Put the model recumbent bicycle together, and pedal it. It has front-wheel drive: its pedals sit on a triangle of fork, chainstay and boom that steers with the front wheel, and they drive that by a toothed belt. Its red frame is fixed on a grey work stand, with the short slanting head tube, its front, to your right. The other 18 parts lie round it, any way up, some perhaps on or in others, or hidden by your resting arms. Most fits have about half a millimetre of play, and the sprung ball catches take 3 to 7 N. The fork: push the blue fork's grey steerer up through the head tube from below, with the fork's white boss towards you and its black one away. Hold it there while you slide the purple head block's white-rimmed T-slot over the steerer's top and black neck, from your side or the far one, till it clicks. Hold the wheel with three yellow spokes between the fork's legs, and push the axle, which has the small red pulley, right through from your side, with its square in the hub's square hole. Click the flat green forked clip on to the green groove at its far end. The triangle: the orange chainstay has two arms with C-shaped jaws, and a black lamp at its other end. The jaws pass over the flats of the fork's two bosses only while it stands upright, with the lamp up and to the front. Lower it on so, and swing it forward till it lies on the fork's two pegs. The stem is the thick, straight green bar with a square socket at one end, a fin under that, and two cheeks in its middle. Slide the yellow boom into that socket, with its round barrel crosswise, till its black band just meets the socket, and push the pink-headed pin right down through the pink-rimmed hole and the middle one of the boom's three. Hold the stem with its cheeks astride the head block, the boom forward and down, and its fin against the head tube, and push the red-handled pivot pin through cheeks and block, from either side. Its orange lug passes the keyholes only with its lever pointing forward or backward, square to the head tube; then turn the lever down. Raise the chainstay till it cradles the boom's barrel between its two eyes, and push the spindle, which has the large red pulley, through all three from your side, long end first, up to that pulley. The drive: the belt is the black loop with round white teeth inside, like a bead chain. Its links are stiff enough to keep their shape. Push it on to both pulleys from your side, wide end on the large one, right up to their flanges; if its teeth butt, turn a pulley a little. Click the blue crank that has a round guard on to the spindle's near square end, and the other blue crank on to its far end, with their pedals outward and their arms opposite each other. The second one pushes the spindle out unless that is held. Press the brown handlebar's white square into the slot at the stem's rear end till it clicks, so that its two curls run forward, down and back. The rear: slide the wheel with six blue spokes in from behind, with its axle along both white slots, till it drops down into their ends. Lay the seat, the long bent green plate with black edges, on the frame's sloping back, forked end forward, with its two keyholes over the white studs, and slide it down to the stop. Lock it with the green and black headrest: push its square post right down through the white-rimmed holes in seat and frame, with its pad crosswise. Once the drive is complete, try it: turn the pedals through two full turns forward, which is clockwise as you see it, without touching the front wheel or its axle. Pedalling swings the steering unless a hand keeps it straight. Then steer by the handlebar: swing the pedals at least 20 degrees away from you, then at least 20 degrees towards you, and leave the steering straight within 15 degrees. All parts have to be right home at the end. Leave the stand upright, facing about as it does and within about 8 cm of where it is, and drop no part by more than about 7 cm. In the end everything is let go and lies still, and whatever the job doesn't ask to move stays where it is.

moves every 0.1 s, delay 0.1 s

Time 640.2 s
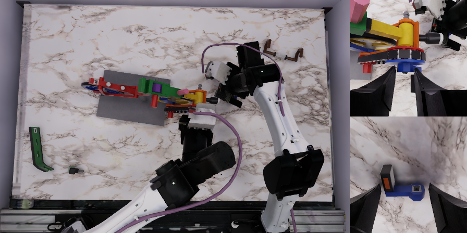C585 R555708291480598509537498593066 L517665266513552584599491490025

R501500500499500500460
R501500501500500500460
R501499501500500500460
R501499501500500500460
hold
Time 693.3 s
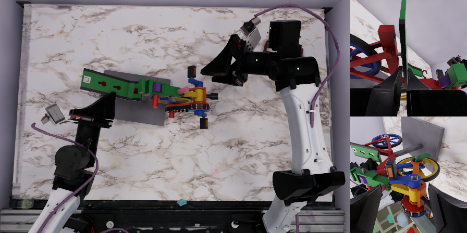C585 R525661295419553523553584491073 L457658282516502599555417493005

L501495503
L501495503
L501495502
L500494502
L499494501
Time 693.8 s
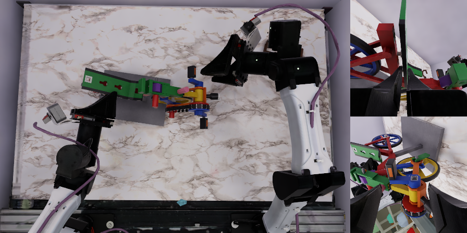C585 R525661295419553523553584491073 L457659282516502599555417493005

L499494501
L499494501
L499495501
L500495501
L500495501
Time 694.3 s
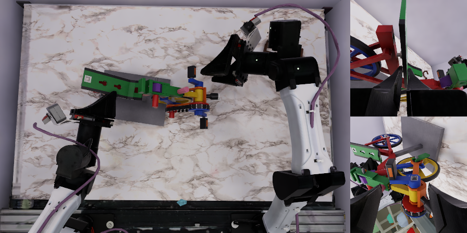C585 R525661295419553523553584491073 L457658282515501599557418492005

L501496501
L501496500
L501496500
L501497500
L501497500
L501497500
L501497500
L501497500
L501497500
L501497500
L501497500
L502499500500501499496
L504500500
L506501500500501498496
L508503500
L508504500500501497496
L507506501
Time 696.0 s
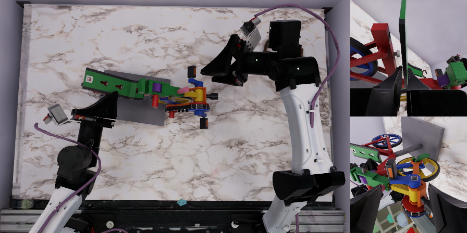C585 R525661295419553523553584491073 L459658282517500599556418490005

L504506501
L502505501
L500504500
L499504501
L499505500
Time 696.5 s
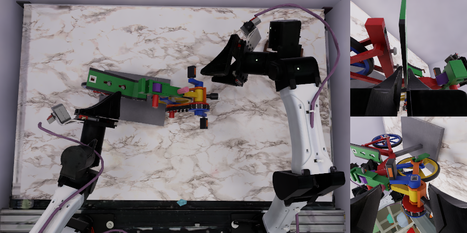C585 R525661295419553523553584491073 L460658282517499599555417490005

L499505500
L499505500
L500505500
L500504500
L500504499
L500504499
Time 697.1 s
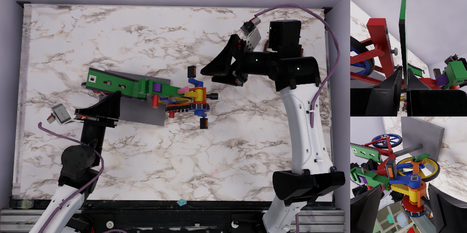C585 R525661295419553523553584491073 L460658282517499599554416490005

L500503499
L499503500
L499503500
L499503500
L499503499
L499503499
L499502499
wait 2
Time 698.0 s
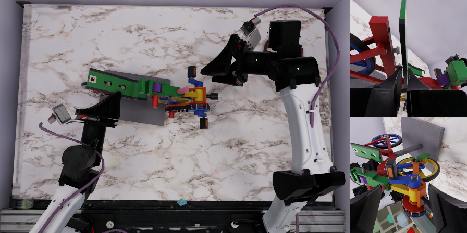C585 R525661295419553523553584491073 L460659282516500599554416491005

hold
L500502500
L499503500499501501496
L499504500
L499504500
L500504499
L500504499
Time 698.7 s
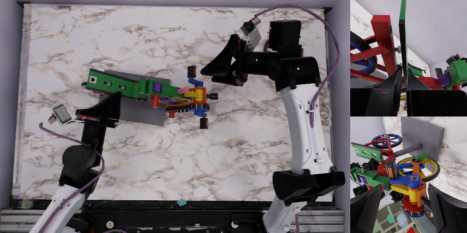C585 R525661295419553523553584491073 L460660282516501599554416492005

hold
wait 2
L499500501
L498500501
L498502501
L497503501
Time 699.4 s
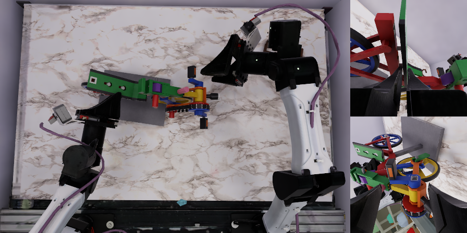C585 R525661295419553523553584491073 L460661282516501599554416492005

L497503501
L497504501
L497505501
L497504501
L498502501
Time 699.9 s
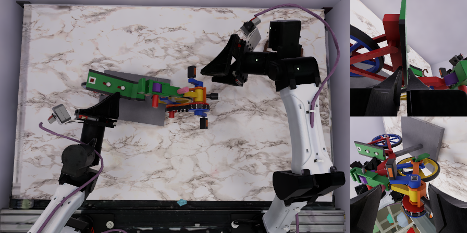C585 R525661295419553523553584491073 L459662282516501599554416492005

L498501501
hold
hold
hold
hold
hold
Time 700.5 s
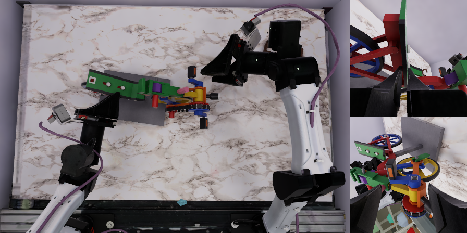C585 R525661295419553523553584491073 L459662282517501598554416491005

hold
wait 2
L500502500500498502496
L500504500500498503496
L502505500500498503496
L503506500
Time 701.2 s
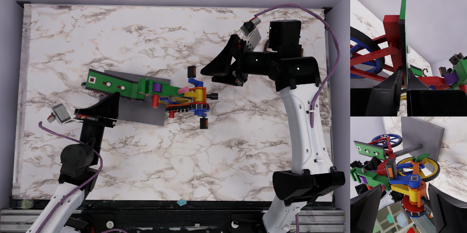C585 R525661295419553523553584491073 L458662282517500598555417490005

L504507499
L505508499
L505509499
L506509499
L500500500500500500496
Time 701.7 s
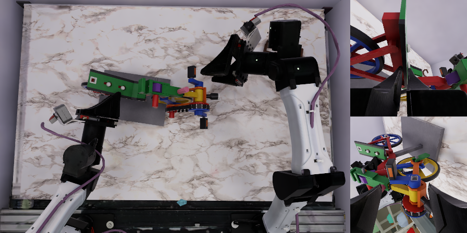C585 R525661295419553523553584491073 L459663282516499599555417490005

hold
hold
L502500499
hold
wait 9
L500501499499499500496
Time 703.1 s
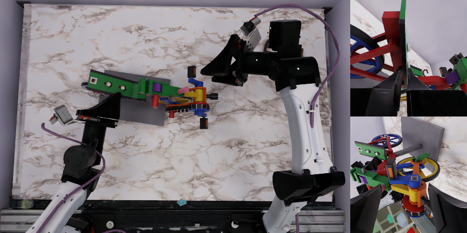C585 R525661295419553523553584491073 L459663282517499599555417490005

L500501499
L500502499
L502503499
L503503499
L503504500
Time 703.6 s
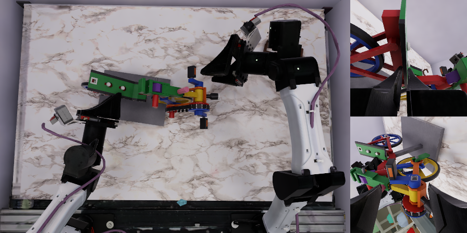C585 R525661295419553523553584491073 L459663282517499599555417490005

L504504500
L504505500
L506506500
L500500500
hold
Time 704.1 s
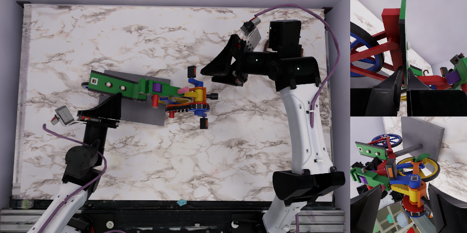C585 R525661295419553523553584491073 L460663282515500599555417491005

hold
hold
L502500499
L502500499
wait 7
L501501500
L502502501
L503503501
L504503501
L505504501
L506505501
L507506501
L508507500
L509507500
L508506501
L505504501
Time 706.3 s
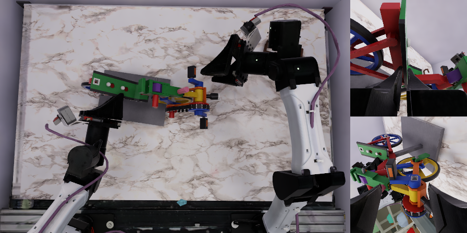C585 R525661295419553523553584491073 L461664282516500599555417491005

L504504501
L504504501
L504504501
L504504501
L500500500
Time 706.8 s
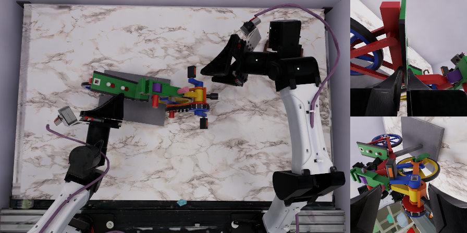C585 R525661295419553523553584491073 L461664282515500599555417491005

hold
L500500499
L499500498
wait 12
R514506504503502495487
R528512508506505489487
R528512508506505489490
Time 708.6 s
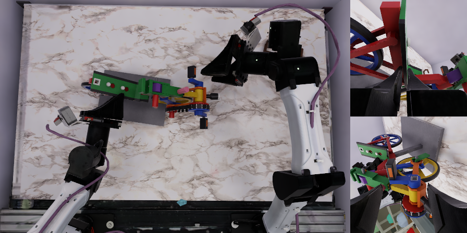C585 R525661295419554523554584492065 L461664282515500599555417491005

R537514509507507487486 L500500499500499500516
R544515511508508485487 L500500499500499500516
R540513510508507486490 L500500499500499500514
R543514514510507484486 L497495492
R545515515511508483487 L495492484502498499500
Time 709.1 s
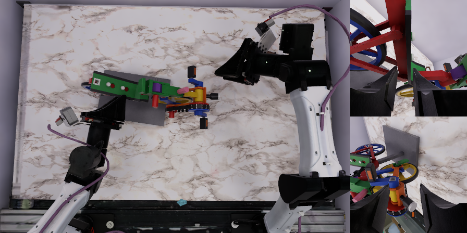C585 R538667298430564532565575492044 L462666280517502599556417492020

R540514513509507485490 L494493482502498499500
R544515514510508484500 L491496482499498499505
R547514517511508483500 L489502484495499499505
R542513515510507485500 L489507486493499500500
R545513516511507484500 L486511492488500498508
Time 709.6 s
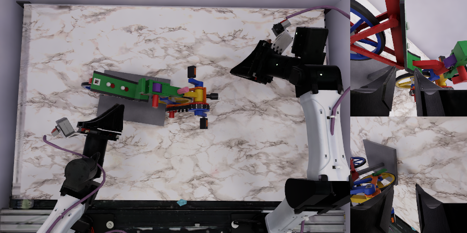C585 R551673301445572542576564491034 L460664272519502598555417491024

R548513517511508482500 L483516498484500497508
R542511514510507484500 L483518502483500497506
R546511516511508483500 L483515501482500496509
R549511517512508482500 L484508501482500494508
R544510516511507484500 L485501502486499494506
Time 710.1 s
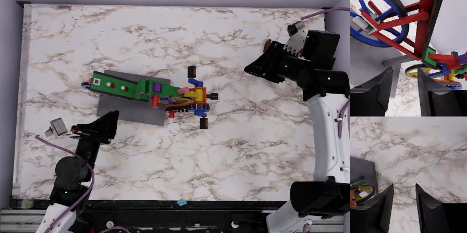C585 R563678304460576551585551490034 L454672269520522596554416508040

R547510517511508483500 L482500499485497494505
R550510518512509482500 L482503496483497493500
R544508516511508484500 L483502497485496494500
R548507517511508482500 L480501496485495493500
R551506519512509481500 L479503494484494493500
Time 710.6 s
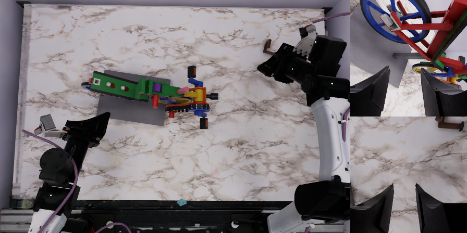C585 R576684307477577559591538486034 L447674267519538590548416525044

R545505516511508483500 L481501495486494494500
R549507516511509482500 L479499493486492494500
R552507517512509481500 L479499491485492494500
R547503516512508483500 L480498492487492494500
R550504516512509482500 L478498491486491494500
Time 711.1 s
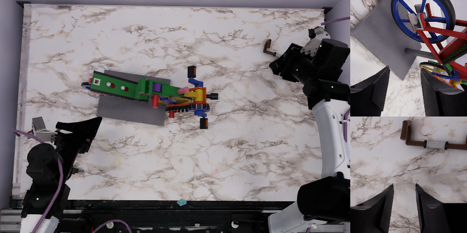C585 R589690311494574567596523482034 L439677262515554583540420545044

R553504517512510481500 L478500488485490494500
R547503516511509483500 L480498490487491495500
R551506516511509482500 L479498487487490496500
R554511516511510481500 L479499485485490496500
R548514513509509483500 L481499487487490496500
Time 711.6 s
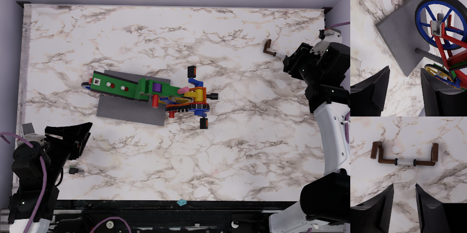C585 R602690315511566574597509477034 L433679256512567573532428561044

R537514510506508488500 L478500484485489496500
R525515507503506492500 L477503480483488496500
R517516504501504495500 L474505474480487497500
R514518502499503496500 L473507471478487497500
R513520500499503497500 L475511468476489498500
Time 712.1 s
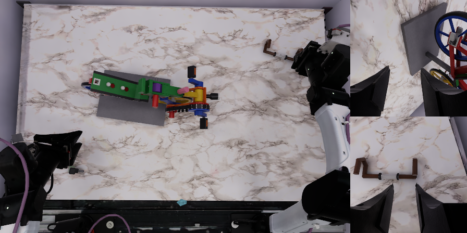C585 R609689317519559578596503474034 L426681250507578562521438576044

R512521499498503497500 L475514465474490499500
R511519499498503498500 L477517464472493500500
R509513499498503499500 L478519462471495501500
R506503500 L479520461471498503500
R502496501 L480520462473501504500
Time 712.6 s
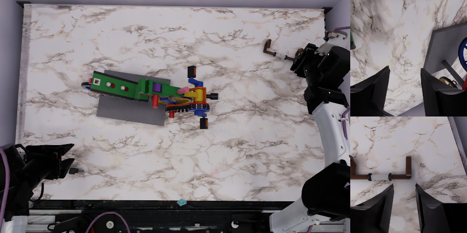C585 R612695317523561576596500471034 L418686237505593535510464593044

R499494501 L483515470478502504500
R498495501 L485512475481504504500
R498496501 L486510479483505504500
R498496501 L486509481485505503500
R498496501 L487507484487504503500
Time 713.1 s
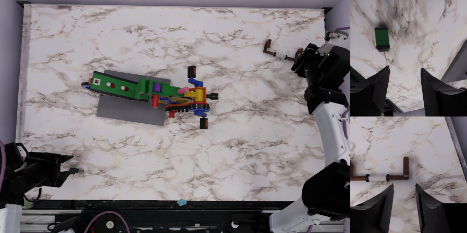C585 R612695317524561576596500471034 L416692228505599515515484598044

R498496500 L487505487489504503500
R499496500 L489504488490504503500
R499496500 L489505489490504503500
R499496500 L489505489489504503500
R499496500 L489505489489504503500
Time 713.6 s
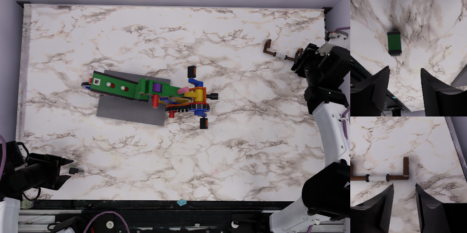C585 R612695317524561576596500471034 L414695225505600508520491598044

R499496500 L489504489490503503500
R500497500 L489502491492502503500
R499497500 L490500493493501503500
R499497500 L491500494494501503500
R499497500 L492500495494500502500
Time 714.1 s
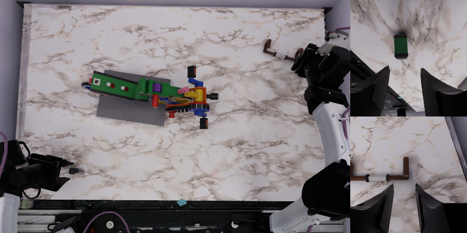C585 R612695317524561576596500471034 L413696223505600504523495597044

R500497500 L492499496494500502500
R500497500 L492499496494500502500
R500497500 L493499496495500502500
R499497500 L495499497497500502500
R499497501 L498499497
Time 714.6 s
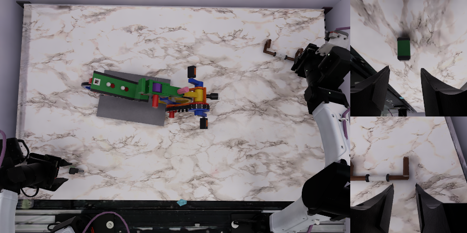C585 R612695317524561576596500471034 L412696222503600500523499597044

R499497500
R500497500
R500497500
R500498501
hold
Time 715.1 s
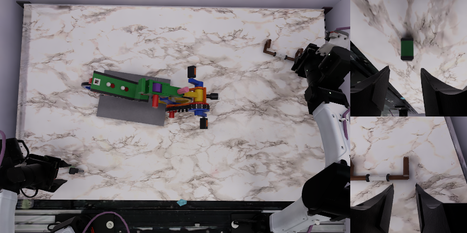C585 R612694317524561576596500471034 L411696222503600499523501597044

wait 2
R502504508501500500500 L500508502
R504508515 L500516503
R506514521502499499500 L501526503
R507526521 L502533500
R505539514497499501500 L503530498
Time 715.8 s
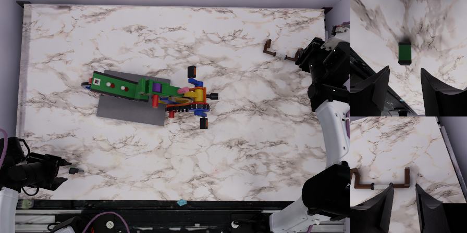C585 R613688322525555580596500470034 L411700223502600499523501597044

R504544512495499501500 L502522500
R504537512497500500500 L501516501
R505530515 L502513500
R505529513 L503513498
R504529511 L504512497
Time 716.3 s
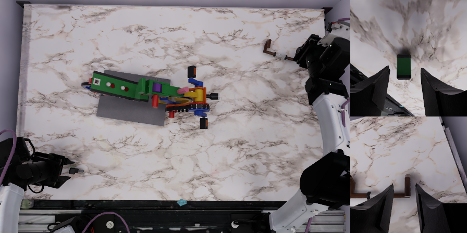C585 R614695325524557579596500471034 L411704223502600500523500597044

R504530510 L504511496
R504530509 L504509495
R504531510 L504508495
R503531507497499501500 L504508495
R502530504496499501500 L504508495
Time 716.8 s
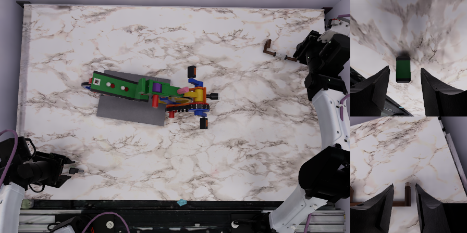C585 R615696329524556579596500471034 L411705223502600500523499597044

R502529501496500501500 L504506495
R502528500496500500500 L503504498
R502529499496500500500 L502501500
R502529499496500501500
R502527499496500500500
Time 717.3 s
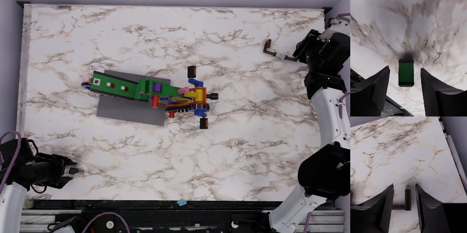C585 R615699330524557579596500471034 L411707222502600499523501597044

R502518500
R502505501
R502494502
R501492503
R501492502
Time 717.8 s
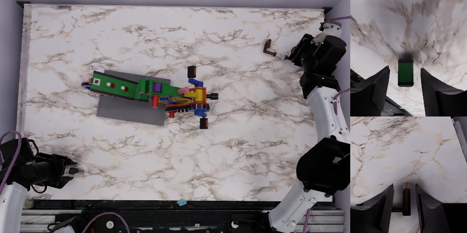C585 R615705329523560577596500471034 L411707222502600499523501597044

R501493501
R501494501
R500494501
R500495501
R500495500
R500495500
R500495500
R499495501
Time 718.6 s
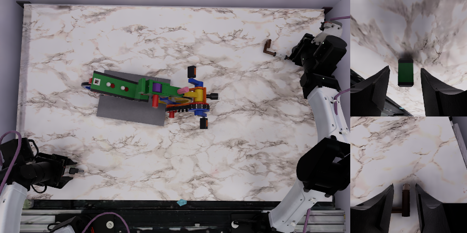C585 R616705329523559577596500471034 L411707222502600499523501597044

R500496500
R500496500
R499496500
R500496500
R500496500
R499496500
R500496500501500500466 L500500500501500500460
R500497500501500500466 L499500500501500500460
R500498500500500500478 L499500500501500500468
R500500500500500501491 L499499500501500500480
R500501500500500501491 L500499500500500500480
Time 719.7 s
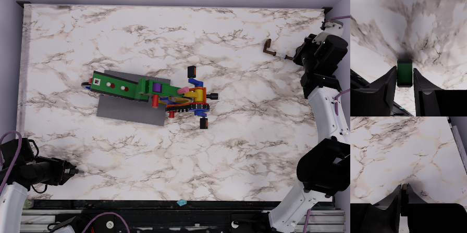C585 R616704330524559578596500471010 L412707222503600499523501597021

R500501500500500501491 L500499500500500500480
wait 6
R499495500 L499494501
R499490500 L499489501
R499478499 L500477501
R499466499 L500466501
R491456500502499501491 L498466508502504502490
R483451502505498503491 L496472512503508505490
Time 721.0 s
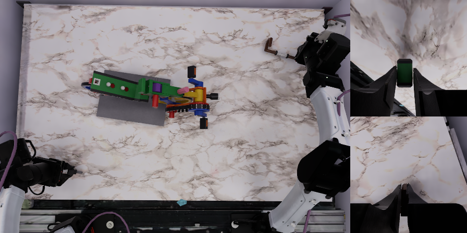C585 R616697330523558578596500471010 L411700223501600502523498597021

R477456501505497504491 L497481512502511505490
R471462500505496505491 L497485514502514507490
R464467500504495506491 L494484518503515508490
R459472500503494506491 L493484519504514509490
R454472498502493507491 L492484520504514510490
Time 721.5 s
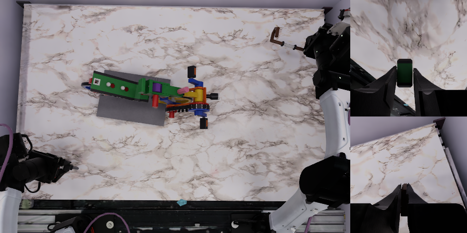C585 R611680331520551584596506474010 L411695229496600508536494593021

R453473496502492507491 L493485521504514510490
R456475494501493507491 L493485521504514510490
R456475492501492507491 L493484522505514510490
R454477490501492507491 L493483524505515510490
R455481490500492507491 L494484524505514510490
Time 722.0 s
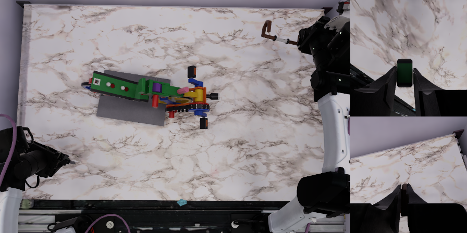C585 R598666331510546588598513482010 L411690234490598514551493586021

R452483487499491507491 L495482527506514511490
R451488485498490507491 L495483528506514511490
R453493484496490507491 L495483528506514511490
R453494481496490507491 L496482529507514511490
R452495480495490507491 L497481530507514511490
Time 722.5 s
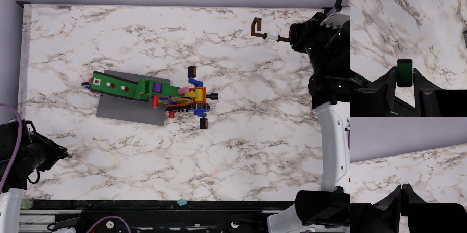C585 R584654328498541591598519493010 L412684241484596523565492576022

R454496479495490507491 L498481530507513511490
R452496478495489506491 L498480531508513511490
R452497476494489506491 L499479532508513512490
R454500476494489506491 L499479531508513512490
R453501473493489506491 L501477532509513512490
